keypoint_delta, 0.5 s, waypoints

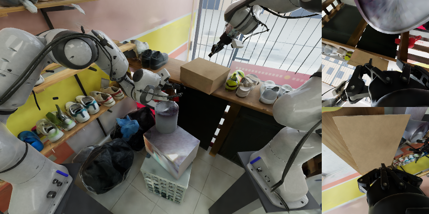R 344 410 961, -48 86 18, -72 -27 -64, 0. L 78 559 780, 59 61 53, -79 29 55, 88. Camera 624, -2 69 73, 100 2 0

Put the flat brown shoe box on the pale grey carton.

R601571599480490495479487484 L578497539507469527498516488
